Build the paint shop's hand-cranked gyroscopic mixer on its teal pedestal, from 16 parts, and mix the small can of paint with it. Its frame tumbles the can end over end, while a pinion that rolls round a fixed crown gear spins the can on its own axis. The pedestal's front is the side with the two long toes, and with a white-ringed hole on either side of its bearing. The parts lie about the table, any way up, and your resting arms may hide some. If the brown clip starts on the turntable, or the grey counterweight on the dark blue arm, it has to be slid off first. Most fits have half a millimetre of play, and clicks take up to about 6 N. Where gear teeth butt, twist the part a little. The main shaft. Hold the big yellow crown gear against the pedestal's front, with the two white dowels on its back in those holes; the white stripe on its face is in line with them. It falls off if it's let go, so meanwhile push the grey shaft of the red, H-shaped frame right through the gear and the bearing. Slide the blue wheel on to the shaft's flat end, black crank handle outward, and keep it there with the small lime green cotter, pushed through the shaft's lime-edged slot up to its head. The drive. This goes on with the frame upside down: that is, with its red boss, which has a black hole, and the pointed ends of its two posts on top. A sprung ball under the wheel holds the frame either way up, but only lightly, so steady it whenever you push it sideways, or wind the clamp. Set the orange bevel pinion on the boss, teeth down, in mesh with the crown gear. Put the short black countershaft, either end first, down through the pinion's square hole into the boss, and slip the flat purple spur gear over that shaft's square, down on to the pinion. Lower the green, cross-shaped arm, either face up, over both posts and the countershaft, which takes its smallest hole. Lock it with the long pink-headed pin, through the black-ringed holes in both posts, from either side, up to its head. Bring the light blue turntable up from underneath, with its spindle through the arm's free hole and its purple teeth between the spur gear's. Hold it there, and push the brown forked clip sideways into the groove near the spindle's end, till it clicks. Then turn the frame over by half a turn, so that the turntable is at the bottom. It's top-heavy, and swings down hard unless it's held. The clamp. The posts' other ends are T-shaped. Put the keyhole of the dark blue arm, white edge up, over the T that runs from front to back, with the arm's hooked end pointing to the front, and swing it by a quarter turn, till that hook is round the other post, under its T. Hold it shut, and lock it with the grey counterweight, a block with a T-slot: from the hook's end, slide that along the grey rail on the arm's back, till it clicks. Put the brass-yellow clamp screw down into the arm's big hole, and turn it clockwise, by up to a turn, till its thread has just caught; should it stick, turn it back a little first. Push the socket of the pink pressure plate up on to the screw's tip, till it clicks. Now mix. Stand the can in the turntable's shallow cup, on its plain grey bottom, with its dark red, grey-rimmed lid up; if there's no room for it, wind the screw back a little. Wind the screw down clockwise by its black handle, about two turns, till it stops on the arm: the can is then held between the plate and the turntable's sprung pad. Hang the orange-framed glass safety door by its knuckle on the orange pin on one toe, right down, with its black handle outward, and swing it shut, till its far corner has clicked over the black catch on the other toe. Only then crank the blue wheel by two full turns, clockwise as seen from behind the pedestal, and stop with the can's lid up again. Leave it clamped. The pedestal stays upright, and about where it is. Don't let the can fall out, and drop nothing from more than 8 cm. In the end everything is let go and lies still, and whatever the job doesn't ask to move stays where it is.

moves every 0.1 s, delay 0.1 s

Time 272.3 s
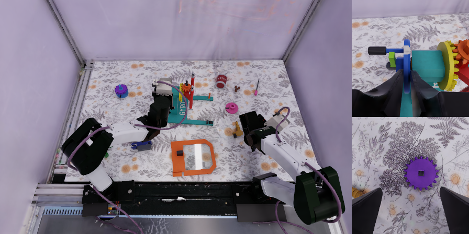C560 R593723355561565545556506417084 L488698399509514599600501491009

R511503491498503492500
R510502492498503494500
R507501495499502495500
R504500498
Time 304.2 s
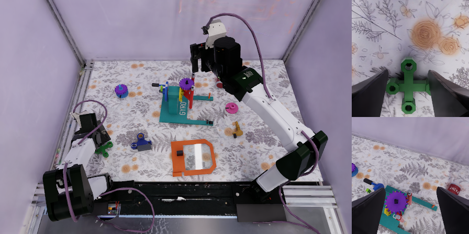C560 R521646402468527591594499534075 L408737355467581548583500556056

L498508504
L498509504502501502500
L499507503
L499505502
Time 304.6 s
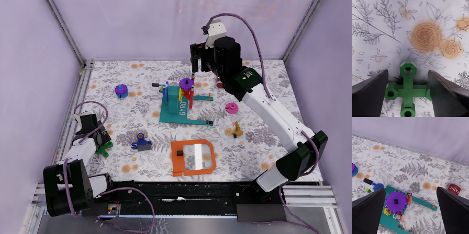C560 R521646402468527591594499534075 L408739356467581548582500557056

L499502502
L499501502
hold
L499502500
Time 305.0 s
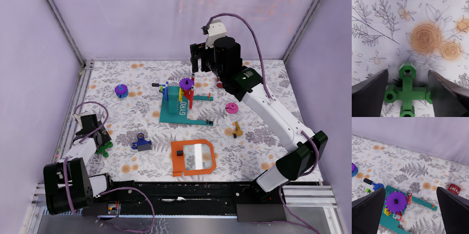C560 R521646402468527591594499534075 L408739357467581549582499557056

hold
hold
hold
hold
